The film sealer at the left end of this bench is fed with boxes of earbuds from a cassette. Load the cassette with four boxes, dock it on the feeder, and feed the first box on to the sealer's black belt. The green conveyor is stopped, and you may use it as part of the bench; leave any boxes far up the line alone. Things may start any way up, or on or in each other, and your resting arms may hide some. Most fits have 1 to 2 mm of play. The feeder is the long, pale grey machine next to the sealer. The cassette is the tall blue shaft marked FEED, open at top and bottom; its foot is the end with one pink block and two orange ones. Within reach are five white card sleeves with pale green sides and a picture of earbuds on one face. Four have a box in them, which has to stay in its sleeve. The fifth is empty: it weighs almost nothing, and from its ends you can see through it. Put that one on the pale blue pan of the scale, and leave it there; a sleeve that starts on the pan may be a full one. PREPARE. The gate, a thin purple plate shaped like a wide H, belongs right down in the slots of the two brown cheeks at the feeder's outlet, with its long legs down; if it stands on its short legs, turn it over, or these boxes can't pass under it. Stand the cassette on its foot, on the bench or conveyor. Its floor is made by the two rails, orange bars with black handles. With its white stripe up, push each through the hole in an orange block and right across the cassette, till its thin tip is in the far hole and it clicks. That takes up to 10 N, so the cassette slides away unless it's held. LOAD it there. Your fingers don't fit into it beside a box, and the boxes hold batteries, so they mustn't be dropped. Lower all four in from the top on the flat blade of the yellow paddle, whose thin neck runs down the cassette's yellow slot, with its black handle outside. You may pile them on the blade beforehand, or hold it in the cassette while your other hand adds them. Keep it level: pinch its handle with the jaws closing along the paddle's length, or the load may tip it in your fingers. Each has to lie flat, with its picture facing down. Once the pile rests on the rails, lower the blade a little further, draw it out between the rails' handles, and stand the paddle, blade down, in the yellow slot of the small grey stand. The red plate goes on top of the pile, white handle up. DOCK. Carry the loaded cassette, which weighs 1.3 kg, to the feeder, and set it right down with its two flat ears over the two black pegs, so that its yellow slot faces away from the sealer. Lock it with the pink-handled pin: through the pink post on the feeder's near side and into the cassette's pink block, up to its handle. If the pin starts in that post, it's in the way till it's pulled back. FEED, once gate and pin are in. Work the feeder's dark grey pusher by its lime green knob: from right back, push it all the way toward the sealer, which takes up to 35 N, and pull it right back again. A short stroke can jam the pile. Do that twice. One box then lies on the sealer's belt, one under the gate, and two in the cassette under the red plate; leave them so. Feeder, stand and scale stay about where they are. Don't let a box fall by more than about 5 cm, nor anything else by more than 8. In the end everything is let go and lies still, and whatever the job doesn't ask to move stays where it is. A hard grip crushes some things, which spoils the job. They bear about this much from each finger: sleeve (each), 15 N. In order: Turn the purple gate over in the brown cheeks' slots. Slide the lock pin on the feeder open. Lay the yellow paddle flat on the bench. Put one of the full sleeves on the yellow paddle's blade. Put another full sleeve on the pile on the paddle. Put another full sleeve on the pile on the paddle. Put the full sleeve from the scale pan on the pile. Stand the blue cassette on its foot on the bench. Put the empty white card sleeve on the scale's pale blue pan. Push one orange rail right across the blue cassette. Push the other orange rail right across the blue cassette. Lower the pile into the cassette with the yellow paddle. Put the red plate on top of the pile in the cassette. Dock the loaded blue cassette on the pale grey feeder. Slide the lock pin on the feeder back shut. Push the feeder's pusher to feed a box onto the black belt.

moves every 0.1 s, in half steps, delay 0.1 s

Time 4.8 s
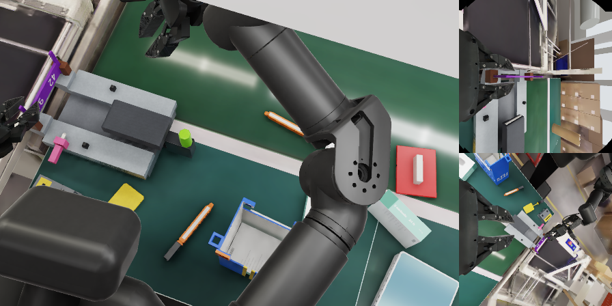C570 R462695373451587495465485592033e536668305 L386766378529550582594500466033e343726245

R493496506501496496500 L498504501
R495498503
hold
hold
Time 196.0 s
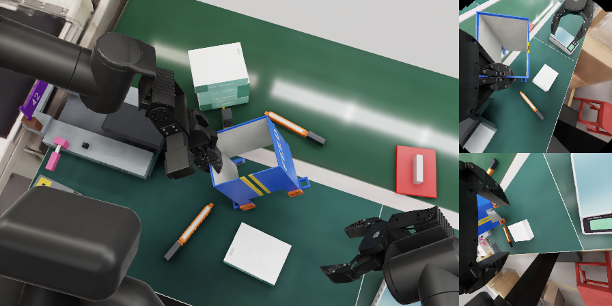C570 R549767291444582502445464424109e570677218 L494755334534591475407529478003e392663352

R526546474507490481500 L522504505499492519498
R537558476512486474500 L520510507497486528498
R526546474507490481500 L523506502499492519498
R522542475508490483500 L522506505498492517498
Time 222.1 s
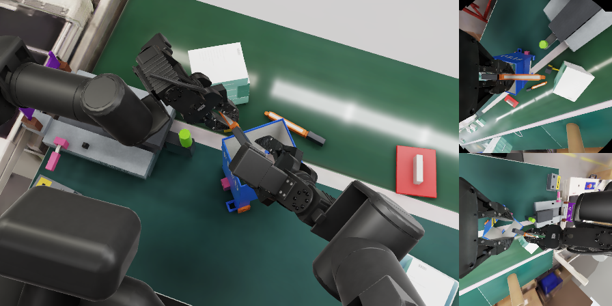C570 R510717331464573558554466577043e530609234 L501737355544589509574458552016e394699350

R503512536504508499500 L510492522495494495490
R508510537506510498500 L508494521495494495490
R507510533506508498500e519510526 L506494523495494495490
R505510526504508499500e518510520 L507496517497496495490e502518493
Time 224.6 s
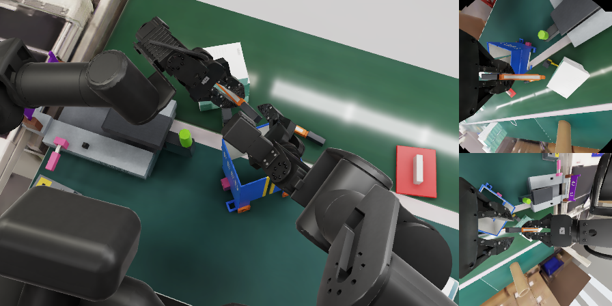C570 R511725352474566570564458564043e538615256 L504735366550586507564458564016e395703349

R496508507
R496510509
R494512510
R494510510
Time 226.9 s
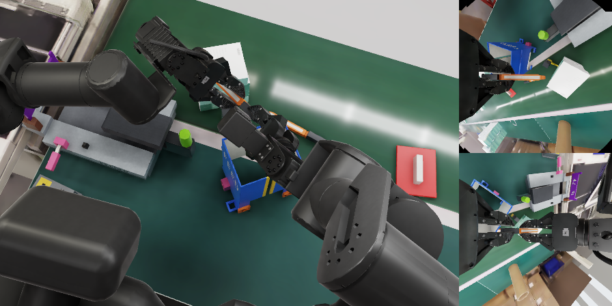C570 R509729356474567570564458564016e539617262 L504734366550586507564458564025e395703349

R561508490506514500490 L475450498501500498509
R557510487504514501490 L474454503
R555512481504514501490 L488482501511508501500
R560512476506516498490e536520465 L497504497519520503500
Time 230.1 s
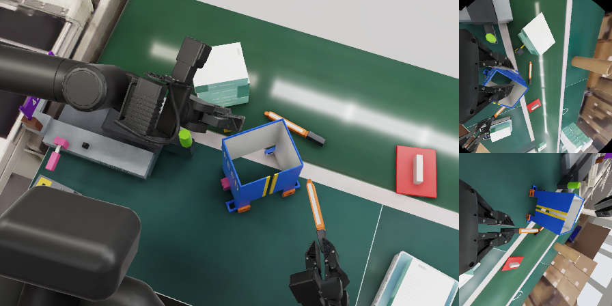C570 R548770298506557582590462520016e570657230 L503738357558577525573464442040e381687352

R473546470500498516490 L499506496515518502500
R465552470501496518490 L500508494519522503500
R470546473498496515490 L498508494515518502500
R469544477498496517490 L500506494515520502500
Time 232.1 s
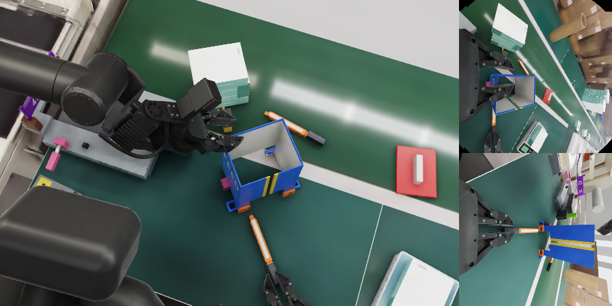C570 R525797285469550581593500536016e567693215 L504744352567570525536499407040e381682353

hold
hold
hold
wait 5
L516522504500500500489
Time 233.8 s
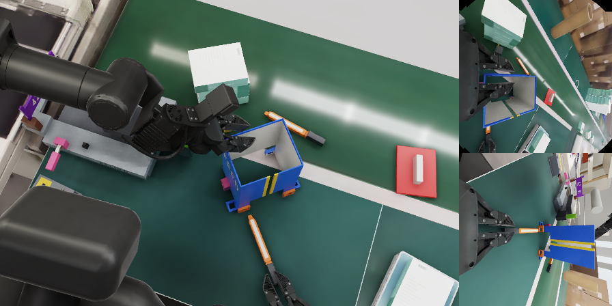C570 R524798286468550581593501536016e567693215 L511754354566571524535499406030e389686353

L516508506
L514508505
L514508507
L514506507
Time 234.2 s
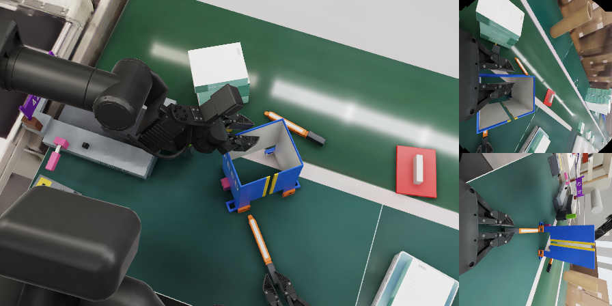C570 R524798286468550581593501536016e567693215 L513755356567570524534500406030e391687353

L514506505502500499500
L511504501
L506502498
hold
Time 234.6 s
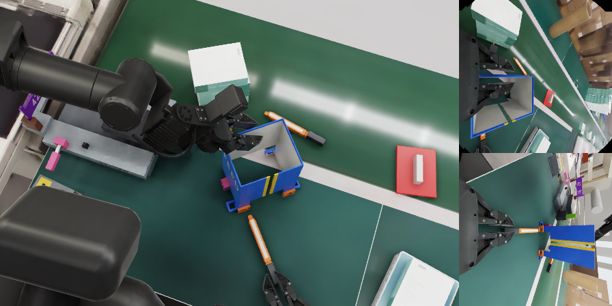C570 R524798286468550581593501536016e567693215 L515756356567570525534501406030e393688353

hold
hold
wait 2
L502500501499500498471
L502500499499500498471
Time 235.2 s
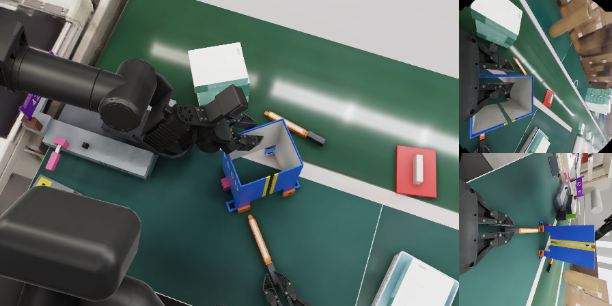C570 R524798286468550581593501536016e567693215 L515756356567570525534501406026e393688353

L500500500498500501480
hold
hold
hold
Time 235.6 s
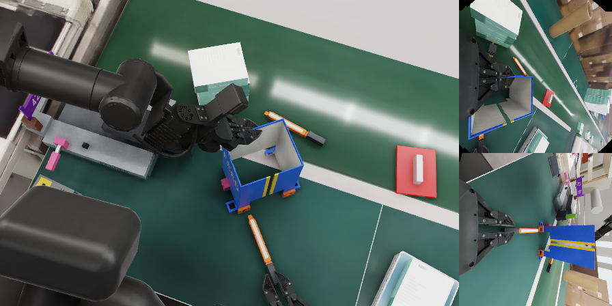C570 R524798286468550581593501536016e567693215 L515756357567570525535500406003e393688353

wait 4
R493500498
R489502497498502499490
R484502496
R482498496498502501490
R489498505
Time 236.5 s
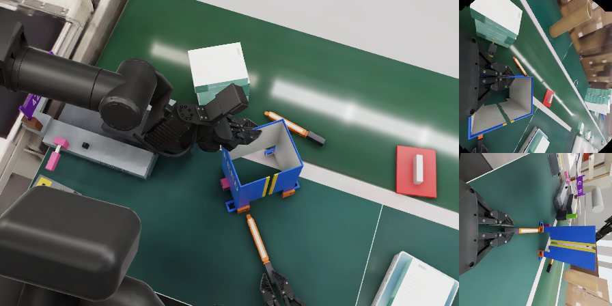C570 R523798286469550581594500535016e567693215 L515756357567570524534500406003e393688353

R490498515
R492498525
R491496529
R487498537
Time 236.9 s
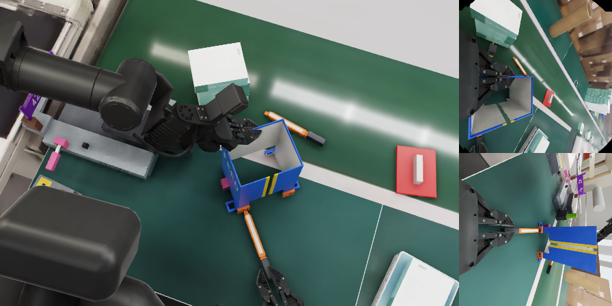C570 R521798289470551580594501534016e567693215 L515756357567570525534500406003e393688353

R482494548
R480490555 L500504492
R477486560507500502490 L499508488
R477486562507500502490 L498512484
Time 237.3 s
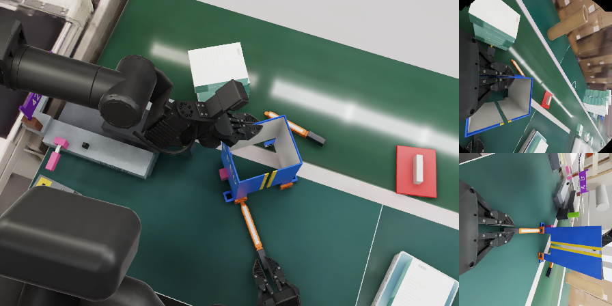C570 R519799295470553580594501535016e567695216 L516754359567569527535502407005e393687353

R478486564 L495516481
R500500500500500500490 L494520479495502503495
R500500500 L494520479
R502504491 L496520478
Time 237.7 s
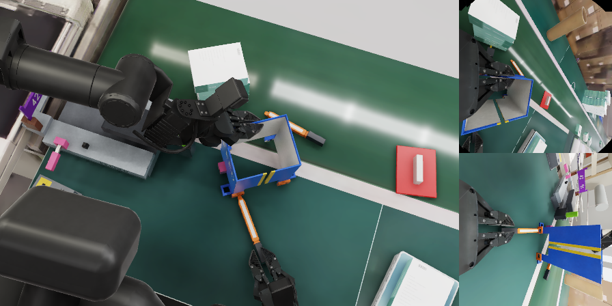C570 R517799299470552580594501535016e567696216 L516754360568569527536501407007e393687353

R502500493 L497518480
R500498494 L497518480
L495516481
L495516481
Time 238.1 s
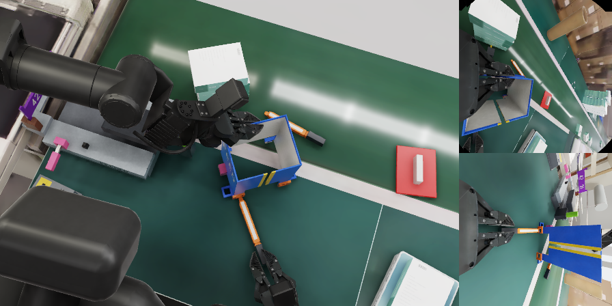C570 R518799298470552580594501534016e566696216 L516754359567569527536501407006e393687353

L495516483
L495516483
R504498484498500499490 L495516483
R510496468 L495516483
R513494457 L498514484
R515494455 L498510486
R510498468 L500504492
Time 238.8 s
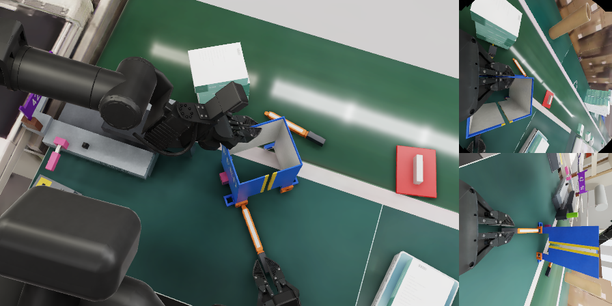C570 R519798292470552580594501534016e567693216 L515756357567570525535500406004e393687353

R513500470500498500490 L503488505501500498500
R511494472 L505484509
R513498470 L503482512503500497500
R507502481 L504480514
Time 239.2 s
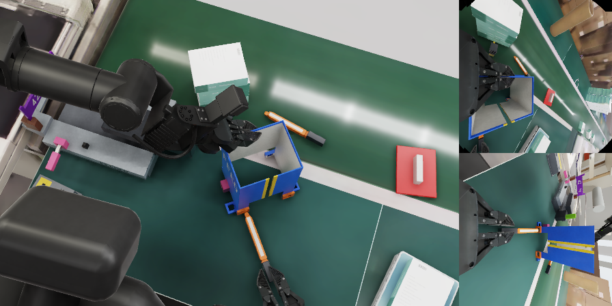C570 R521796287470551580594501535016e567692216 L515756356567571524534500406003e393688353

R504504491 L503482512
R501504496 L503482505
R501502496 L503484503
R501502496 L501490502500500500498
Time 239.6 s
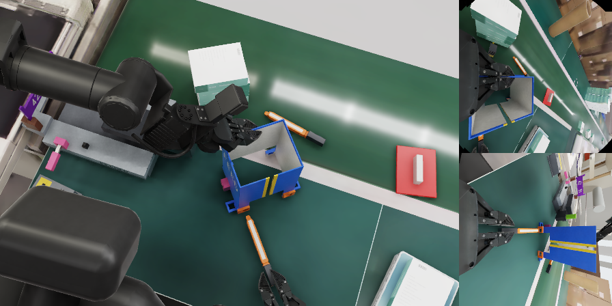C570 R522796286470551580594501535016e568691216 L515755356567570524534500406003e393687353

R501502496 L501496502
L501498502499500498498
L500502500498500499498
L500502500
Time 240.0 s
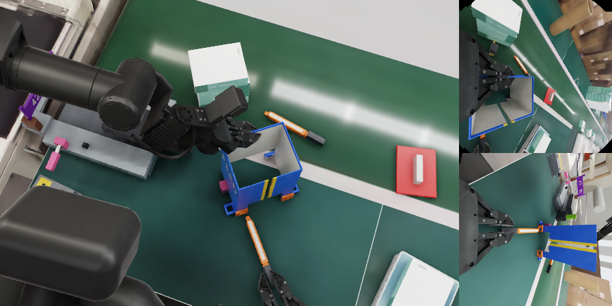C570 R522796286470552580594501535016e568691216 L515756354567571522532499405003e393687353

L502498506
L502494508
L502494508
L502494508
L502494508
L502494506
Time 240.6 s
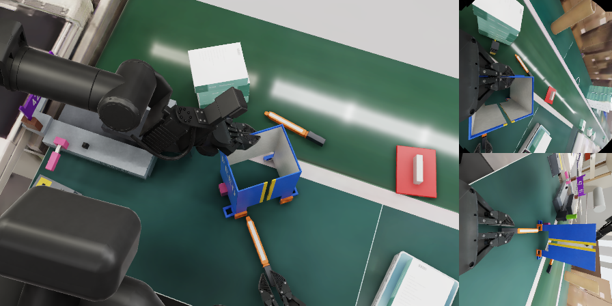C570 R522796286470552580594501535016e568691216 L515757353567571521532498405003e393687353

L503496503
L503496503
hold
hold
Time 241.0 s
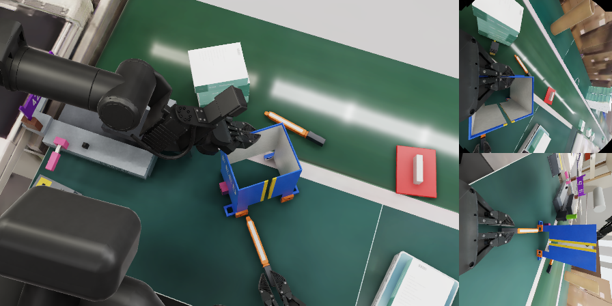C570 R522796286470552580594501535016e568691216 L515756354567571522533498406003e392687353

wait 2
L499502502502498499498
L498504507
L499508502502498499498
L496512501
L495510497
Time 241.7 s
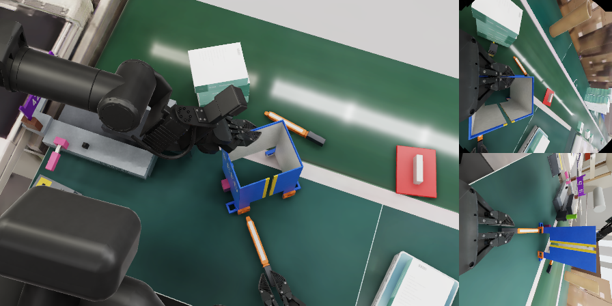C570 R522796286470552580594501535016e568691216 L515756356567570524534500406003e392688353

L497506495
L497504497
L498504499
L498504499
L498504499
L498504499
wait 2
R497502505501502498490
R497504511 L498504499
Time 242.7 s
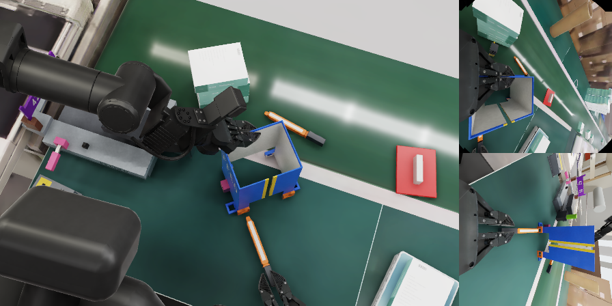C570 R522796286470552580594500535016e568691216 L515757355567570525535500406003e392688353

R491502515 L498506499
R493500514 L500506500
R494500510500500500490 L500506500
R496498507 L499506498
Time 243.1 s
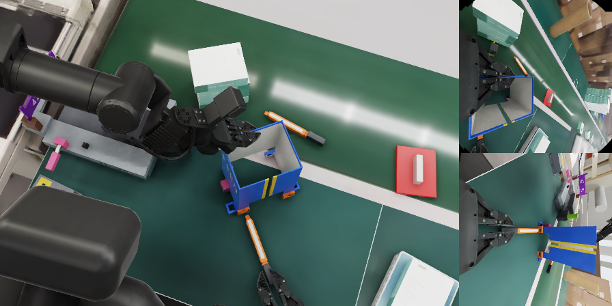C570 R521797287471552580594499535016e567692216 L515757355567570525534500406003e392688353

R498496507 L499506498
R502498506 L498504499
R502498506 L498504499
R502498506 L498504499
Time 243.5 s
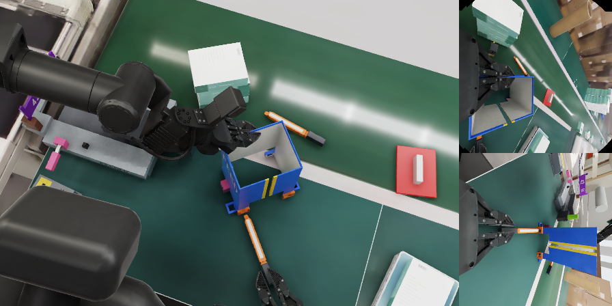C570 R521797287471552580594499535016e567692216 L515757355567570525535500406003e392688353

L498504499
L498504499
L498504499
L498504499
R498500507 L498504499
R493500514 L498504499
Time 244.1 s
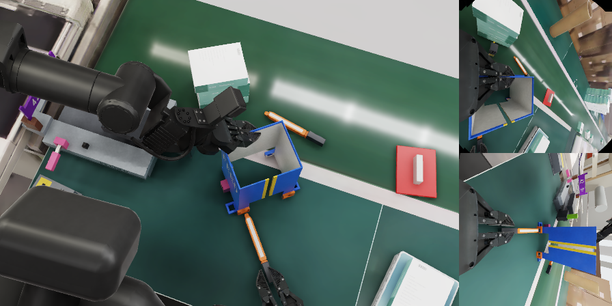C570 R521797288471552580594499535016e567692216 L515757355567570525535500406003e392688353

R495500514 L498504499
R493500514 L498504499
R492500517 L498504499
R491498521 L498504499
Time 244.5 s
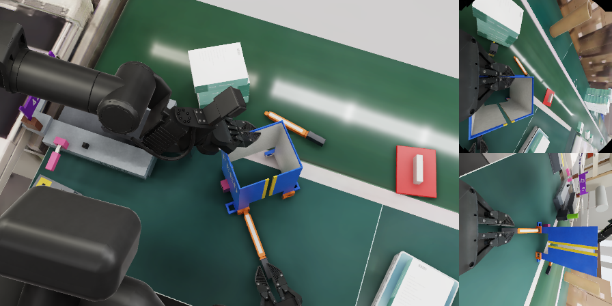C570 R520797290471552580594499535016e567692216 L515757355567570525535500406003e392688353

R493500520 L498504499
R493500519 L498504499
R491500519 L498504499
R491498521 L498504499
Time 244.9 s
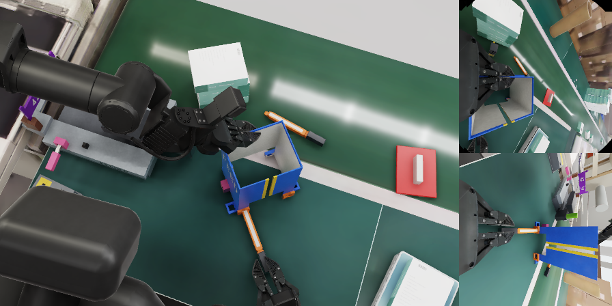C570 R519797294471552580594499535016e567693216 L515757355567570525535500406003e392688353

R491498521 L498504499
R491498521 L498504499
R491498521 L498504499
R491498521 L498504499
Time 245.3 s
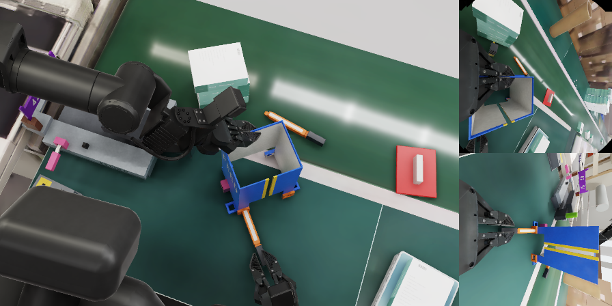C570 R517797298471553580594499535016e567694217 L515757355567570525535500406003e392688353

R491498521 L498504499
R491498521 L498504499
R491498521 L499504498
R491498521 L498504499
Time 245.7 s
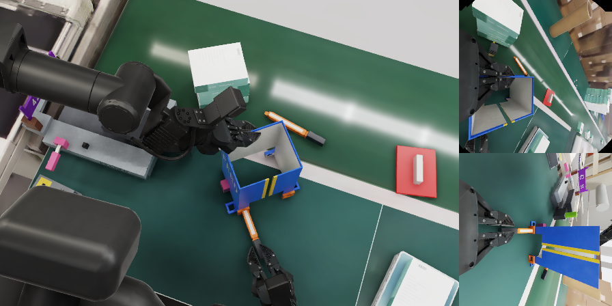C570 R516797301471553580594499535016e567696217 L515757355567570525535500406003e392688353

R492498523 L498504499
R492498523 L498504499
R491498521 L498504499
R491498521 L498504499
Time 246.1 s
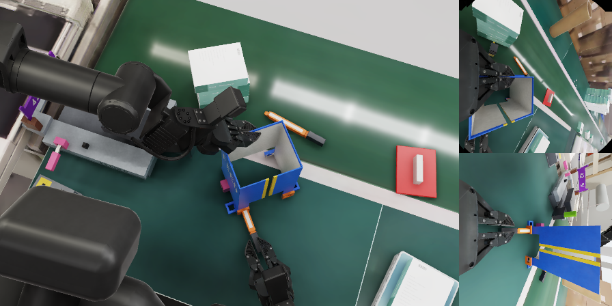C570 R515797305471553580594499535016e567697217 L515757355567570525535500406003e392688353

R491498521 L498504499
R491498521 L498504499
R491498521 L498504499
R491498521
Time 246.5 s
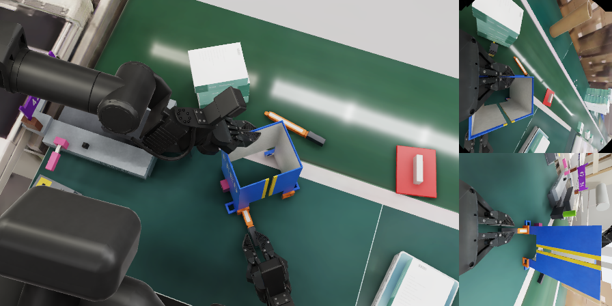C570 R513797309471553580594499535016e566699218 L515757355567570525535500406003e392688353

R491498521 L498504499
R491498521 L498504499
R491498521 L498504499
R491498521 L498504499
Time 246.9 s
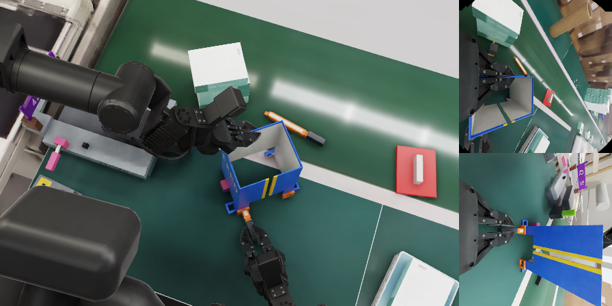C570 R512797312471553580594499535016e566701218 L515757355567570525535500406003e392688353

R491498521 L498504499
R495498514 L498504499
R495498512 L498504499
R493498514 L498504499
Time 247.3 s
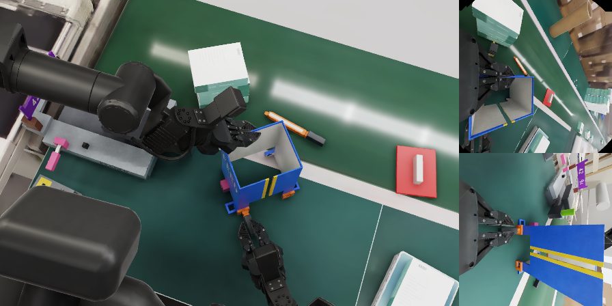C570 R511797315471553580594499535016e565702218 L515757355567570525535500406003e392688353

R494498516 L498504499
R494498516 L498504499
R494498516 L498504499
R495498514 L498504499
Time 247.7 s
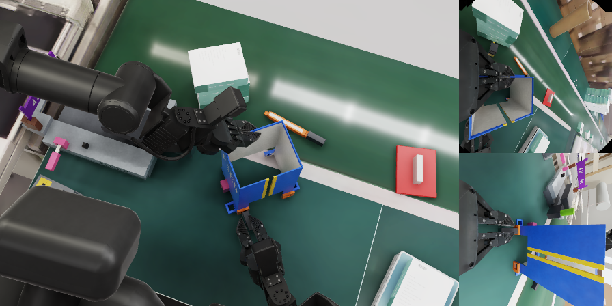C570 R510797318471553580594499535016e565704219 L515757356567570525535500406003e392688353

R498498509 L498504499
R498498507 L499504496
R499498504 L499504496
R499498504 L499504496
R499498504 L498504494
R499498504 L498504494
R499498504 L498504494
R499498504 L498504494
R499500502500500500527 L498504494
R498500499498500501527 L498504494
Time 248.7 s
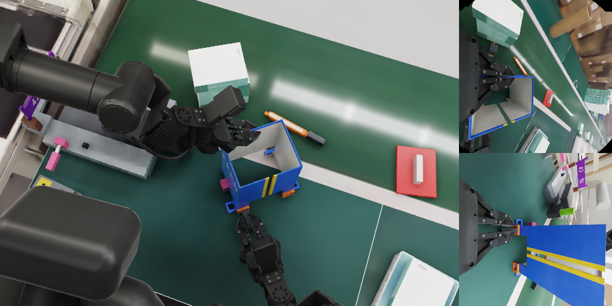C570 R510797319471553580594499535017e565703219 L515757356567569525535500406004e392688353

R510478466498500501524 L498504494
R522458434500500500510 L499504496
R546482448496486493500 L499504496
R561508480493472488500 L498504494
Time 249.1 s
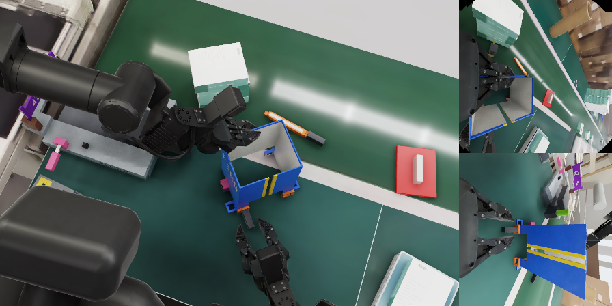C570 R512792312469553579593499537042e567696219 L515757356567569525535500406003e392688353

R557508505497482488500 L498504494
R555502519500484492500 L499504496
R555506520499478496500 L499504496
R572504528500480494500 L498504494
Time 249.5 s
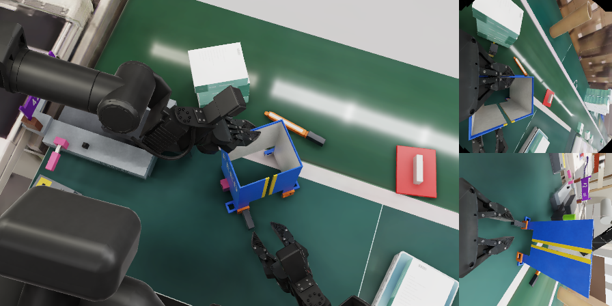C570 R522794312459557572586496552042e569690221 L515757356567569525535500406003e392688353

R566502538501482496500 L498504494
R562500548501482498500 L499504496
R561498552502484499500 L499504496
R558498555502486499500 L498504494
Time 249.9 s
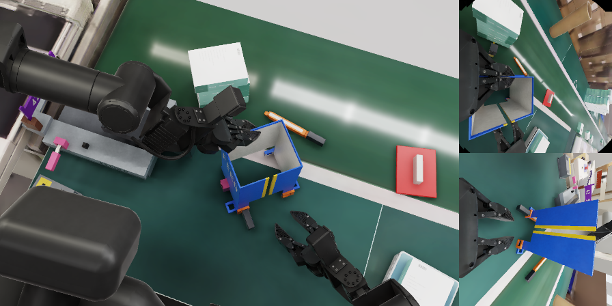C570 R534794319450558564577495564042e569693223 L515757356567569525535500406003e392688353

R557500559501486498500 L498504494
R555498560501486498500 L499504496
R552496565499488496500 L499504496
R549496568498488492500 L498504494
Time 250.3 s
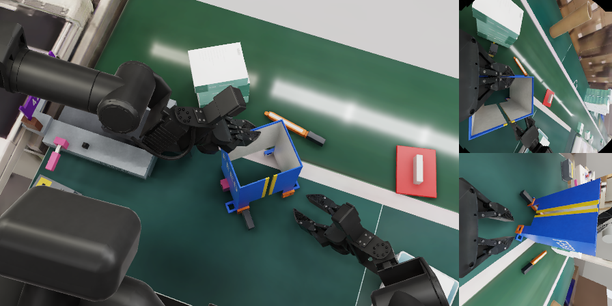C570 R544795328443559557569496573042e568702227 L515757356567569525535500406003e392688353

R546492571500490492500 L498504494
R544492571497490490500 L499504496
R542496572493488488500e482544565 L499504496
R538492573494488487500e481540569 L498504494
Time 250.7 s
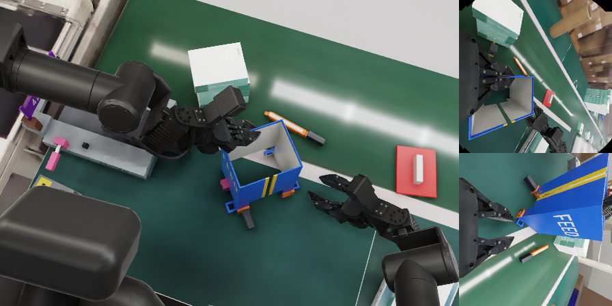C570 R552795340442565549561495579042e566710237 L515757356567569525535500406003e392688353

R533488576494490487500 L498504494
R530490573491492484500 L499504496
R522488569491492484500 L499504496
R514492544495494491500 L498504494
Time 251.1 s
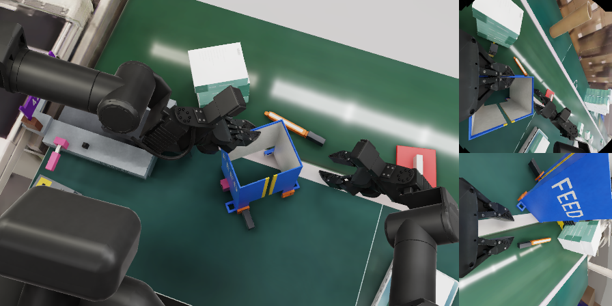C570 R559794353446574540554494584042e562715251 L515757356567569525535500406003e392688353

R505494536495496497500 L498504494
R502500531493498498500 L499504496
R497496536494498500500 L499504496
R498498525 L498504494
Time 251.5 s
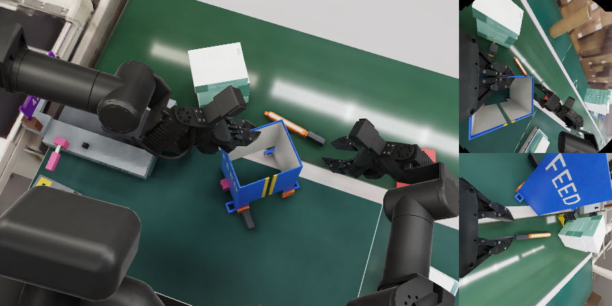C570 R560793360447577535552496586042e560715261 L515757356567569525535500406003e392688353

R499498521496500499500 L498504494
R500500516 L499504496
R500500516496498499500 L499504496
R500502515 L498504494
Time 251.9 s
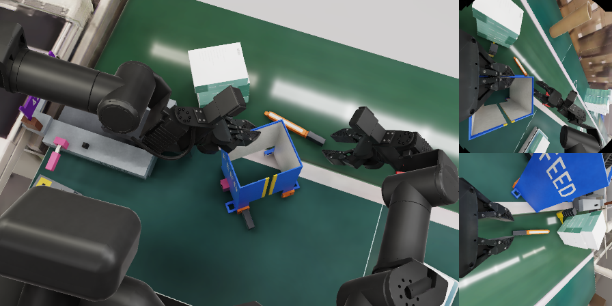C570 R560792364447578533551499586042e558715268 L515757356567569525535500406003e392688353

R498500517498498499500 L498504494
R499502511 L499504496
R497502505 L499504496
R499504498 L498504494
